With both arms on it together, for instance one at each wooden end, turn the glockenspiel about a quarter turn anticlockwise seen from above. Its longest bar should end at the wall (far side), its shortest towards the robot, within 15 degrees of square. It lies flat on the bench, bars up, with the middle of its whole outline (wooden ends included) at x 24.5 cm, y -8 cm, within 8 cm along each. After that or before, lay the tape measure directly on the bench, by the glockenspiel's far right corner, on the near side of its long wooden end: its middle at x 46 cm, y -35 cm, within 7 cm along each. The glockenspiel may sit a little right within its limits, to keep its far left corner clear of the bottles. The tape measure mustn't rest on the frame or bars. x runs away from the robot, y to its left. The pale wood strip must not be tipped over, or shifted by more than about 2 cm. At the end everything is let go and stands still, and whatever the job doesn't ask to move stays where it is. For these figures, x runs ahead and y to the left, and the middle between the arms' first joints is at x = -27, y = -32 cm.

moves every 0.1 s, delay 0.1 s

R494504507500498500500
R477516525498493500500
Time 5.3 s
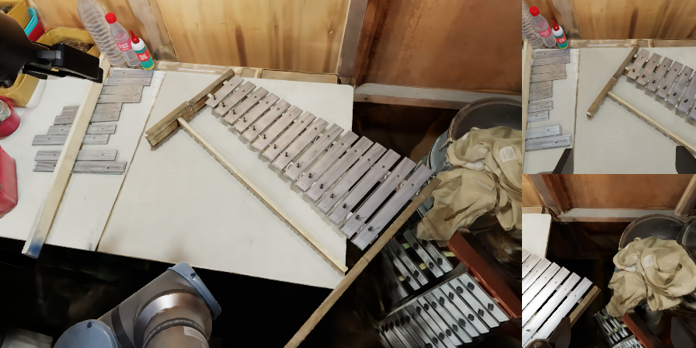C563 R602591305508588546599500484087 L424589338510587548598499482087

R448535550496486500500
R412559573494477500500
R421553563495480500500
R391574570493473499500
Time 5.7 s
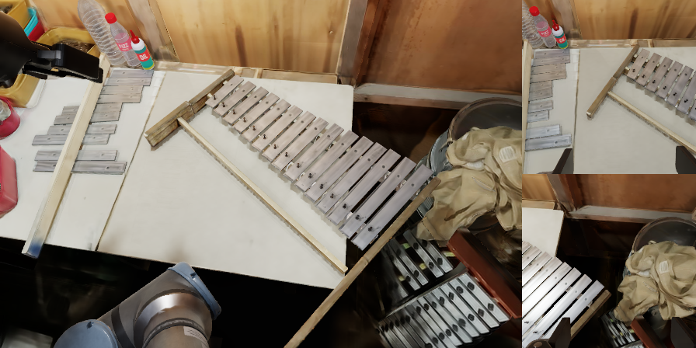C563 R592598316503589545600500493087 L424589338510587548598499482087

R415558549495479499500
R383581551493473499500
R408564535495479499500
R375589531493472498500
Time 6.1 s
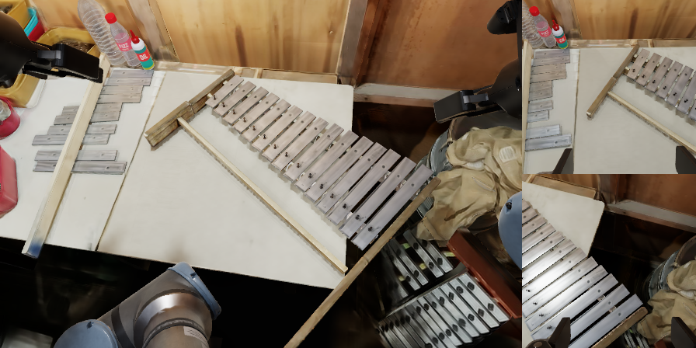C563 R569613330495592540599499513087 L424589338510587548598499482087

R402571520495478498500
R374594509494472498500
R403574503495478498500
R382594489494473498500
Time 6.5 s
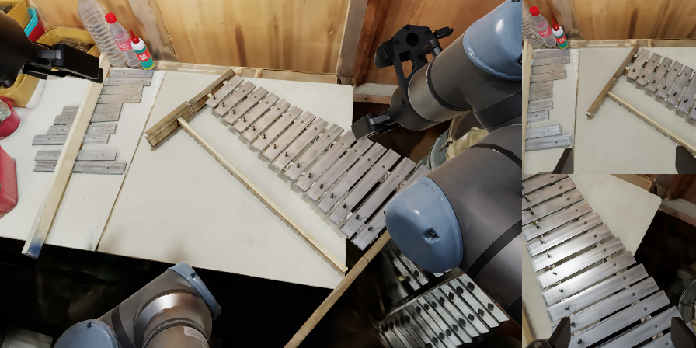C563 R539635337488594533593499536087 L424589338510587548598499482087

R411572487495479498500
R397587473494475498500
R424566476496481498500
R418575466495479498500
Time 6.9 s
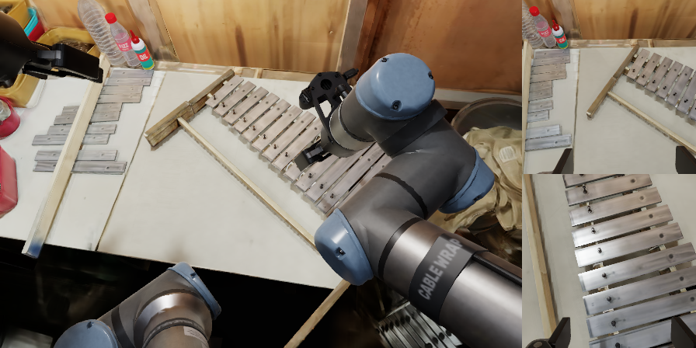C563 R518652334485595527586499551087 L424589338510587548598499482087

R424574462496480497500
R436564464496482498500
R454547472497487498500
R472529481498492499500
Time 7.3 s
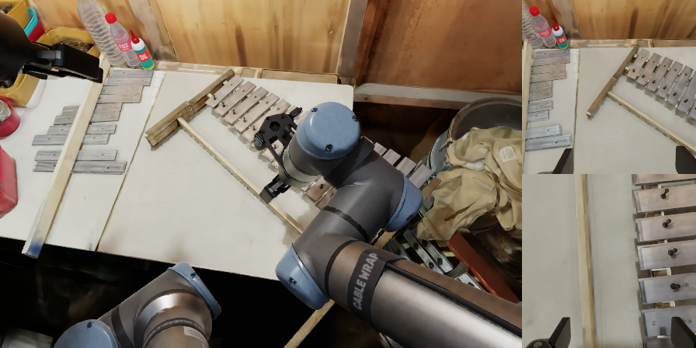C563 R498670325483596520575500566087 L424589338510587548598499482087

R486516489499496499500
R493508495
R497504497
R499502499
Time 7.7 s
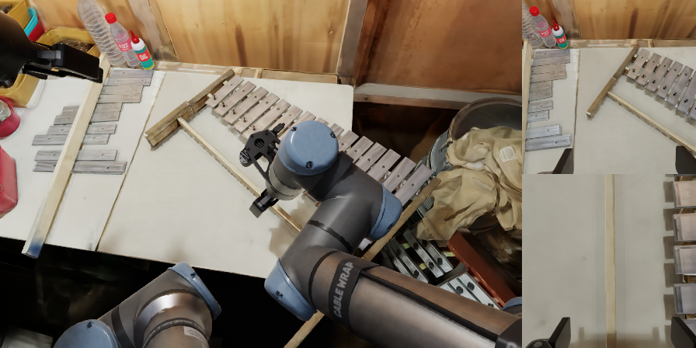C563 R495674323483597519573500568087 L424589338510587548598499482087

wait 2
L500501501
L499505505498498498500
L498512511496495496500
L497521518494492494500
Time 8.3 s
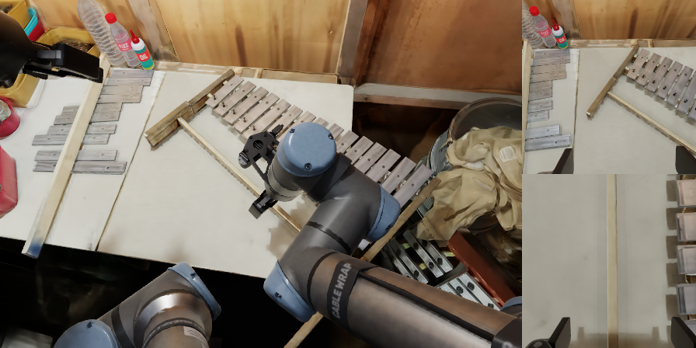C563 R494674323483597519573500568087 L424589339510587548598499483087

L497530525491489492500
L498540532489485491500
L500550538486482490500
L503560543484479490500
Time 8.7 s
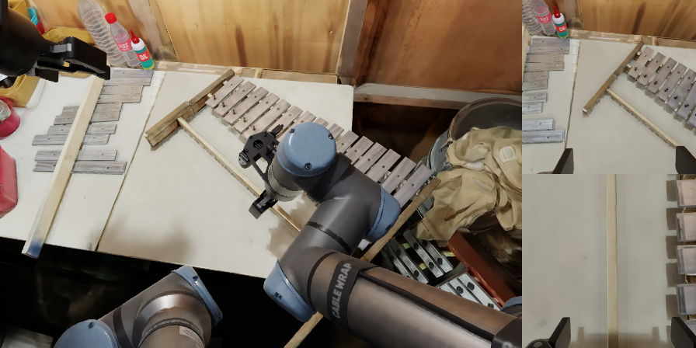C563 R495674323483597519573500568087 L424597345511590542599491493087

L508569546482477490500
L513578548481475491500
L520586547480474492500
L526593545480472494500
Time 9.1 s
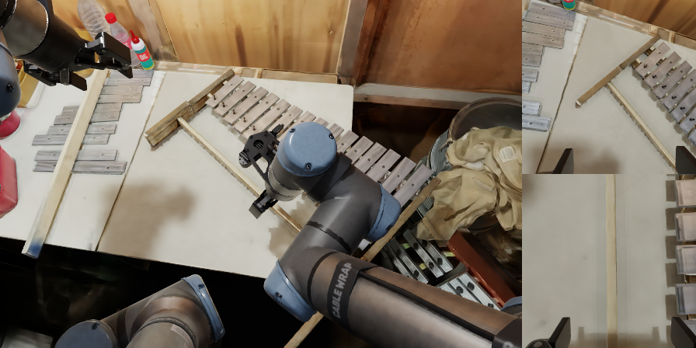C563 R495674323483597519573500568087 L426614356512595530597483515087

L531598541480472496500
L536601536481472498500
L539602530482472500500
L541600524483473502500
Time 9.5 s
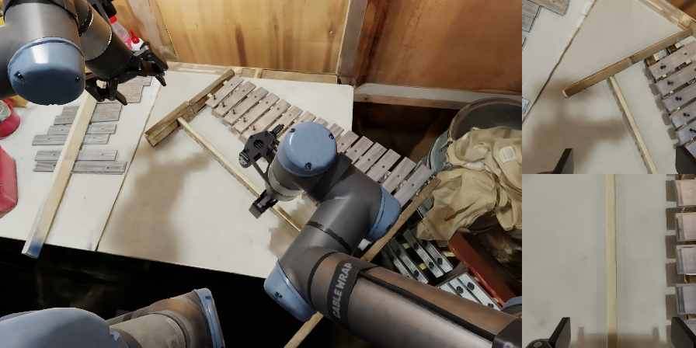C563 R495674323483597519573500568087 L432634365510598519592483536087

L541596518485475504500
L540590512487477505500
L537582507489480505500
L532571503491483505500
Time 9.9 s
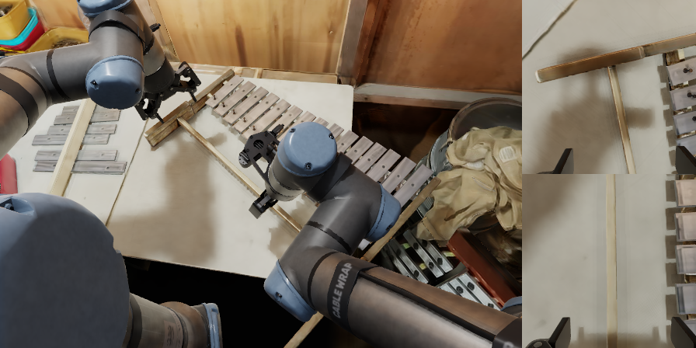C563 R495674323483597519573500568087 L441657370505600507582491557087

L526558501493486505500
L519542499495490504500
L512527499497493502500
L507516499498496501500
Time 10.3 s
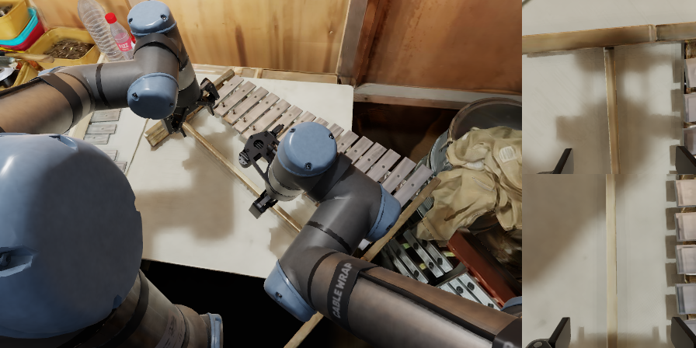C563 R495674323483597519573500568087 L449672371501600501574499567087

L504508499
L502504500
L501502500
hold
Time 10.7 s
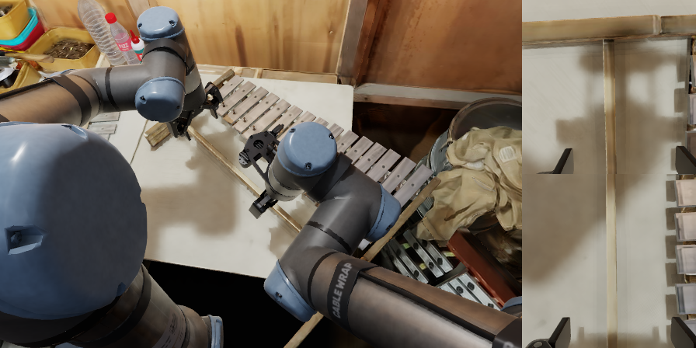C563 R495674323483597519573500568087 L450674370500600500573500569087

hold
hold
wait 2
R499505498500499500460 L498505498500500500460
R498511496500499500460 L497511496500500500460
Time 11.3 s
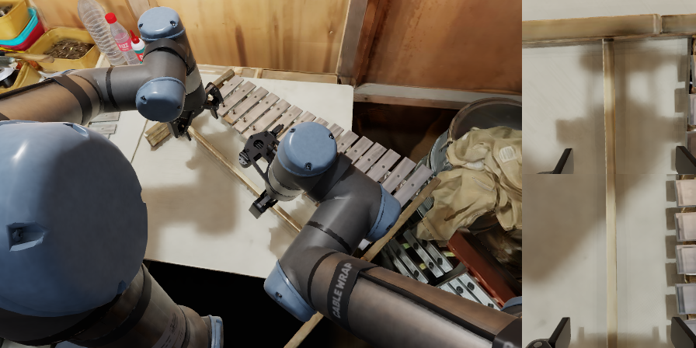C563 R495674323483597519573500568087 L450674371500600500573500569087

R497516494500499500460 L496516493500500500460
R497520493 L495519492
R498522494500499500463 L496521493500499500463
R499523496500500500478 L497523495500499500478
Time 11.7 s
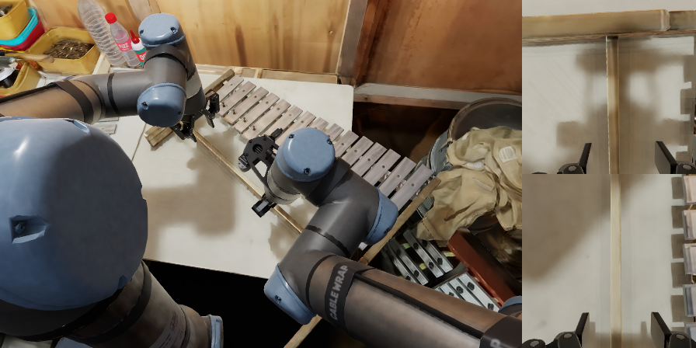C563 R494677322482597519572500569052 L449677370500600500573500569052

R500524497500500500489 L498524496500500500489
R500524498500500500489 L499524498500500500489
R501524499 L499523498
R501522499 L499522499
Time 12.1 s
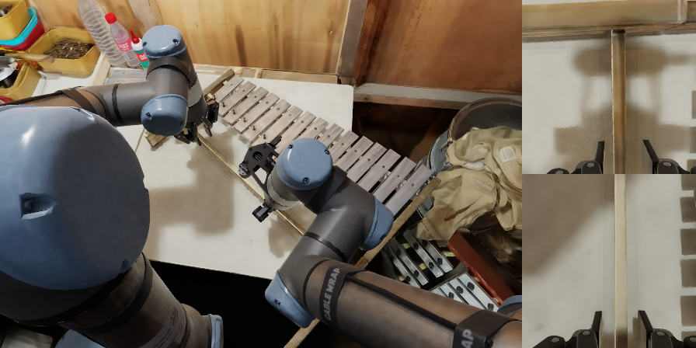C563 R493683321482597519572500569036 L448683369500600500572500569036

R501520500 L499520499
R501516500 L499515499
R501511500500500500464 L499510499500500500464
R501506499500500500464 L500506499500500500464
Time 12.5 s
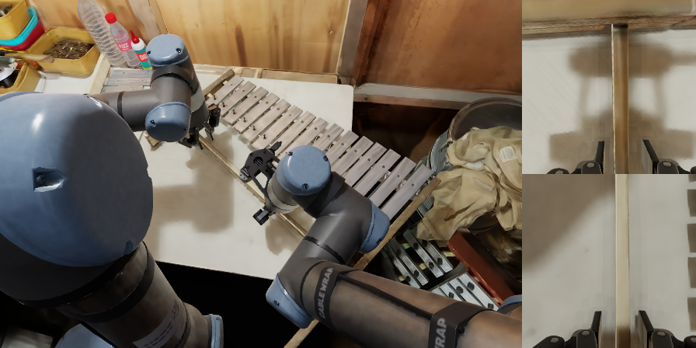C563 R493687321482597519572500569036 L448687369500600500573500569036

R501503499500500500464 L500503499500500500464
L500501499
R501500499500500500478 L500499499499500500478
R501499499500500500487 L500498499500500500487
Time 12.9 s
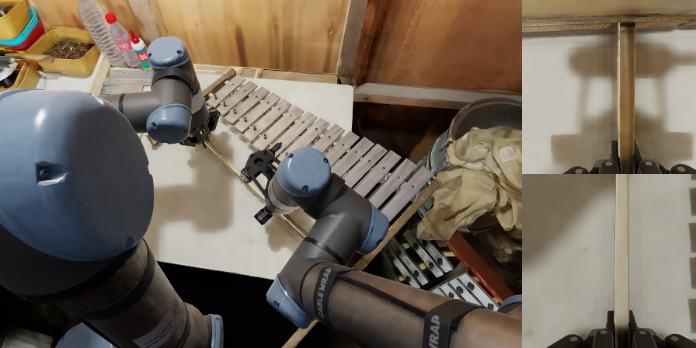C563 R493688321482596519572500569013 L448688369500600500573500569013

R501496499500500499487 L500495499500500499487
R501493499501500498487 L500493499501500499487
R501486500502500497490 L500486500502500498490
R500480501503500496490 L500480501504500497490
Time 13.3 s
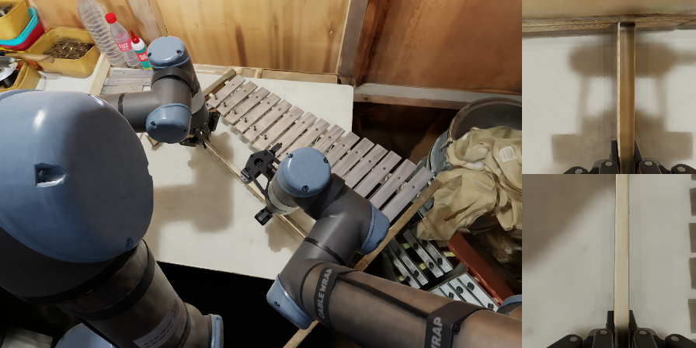C563 R494687321483597519572499569013 L448688368501600500573500569013

R500477501503500497490 L500477501504500497490
R500476501503500497490 L500475501503500497490
R499481501 L500480501502500498490
R499486501 L500486501
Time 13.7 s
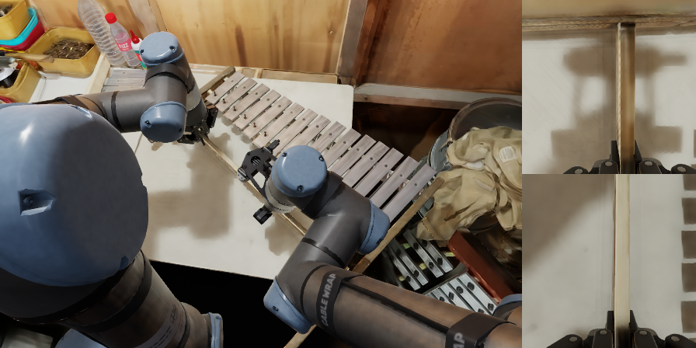C563 R494682321486597521572496569014 L448683368503600502573496569013

R499491501 L500491501
R499494501 L500494501
R499496501 L500496501
R499497501 L500497502
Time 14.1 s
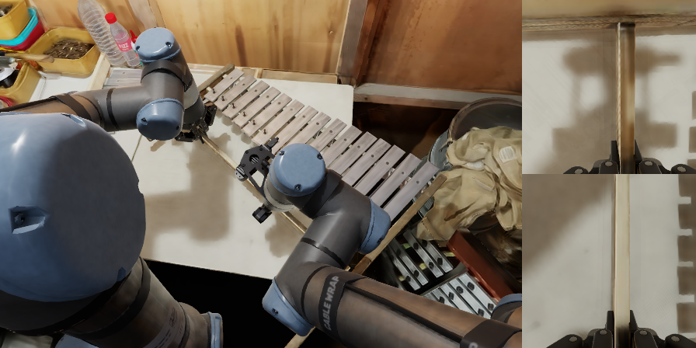C563 R494681321486597522572495569014 L448681368503600503573496569013

R499498501 L500498501
hold
hold
hold
